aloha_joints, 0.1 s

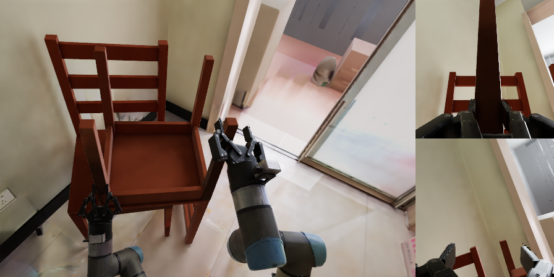R joints 86 -102 54 -144 -77 -157, 425 -146 1019, 97 14 19, 20 -92 -34, 84. L joints 33 -99 121 101 -42 -129, 445 227 648, 82 9 57, 13 -99 -3, 37. Camera -10 8 1447, 66 -15 -74, -5 -99 16
[0.581, -1.736, 2.108, 1.770, -0.741, -2.250, 0.42, 1.502, -1.784, 0.946, -2.506, -1.352, -2.740, 0.96]

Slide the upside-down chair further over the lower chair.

[0.595, -1.743, 2.131, 1.759, -0.744, -2.272, 0.00, 1.502, -1.784, 0.946, -2.506, -1.352, -2.740, 0.96]
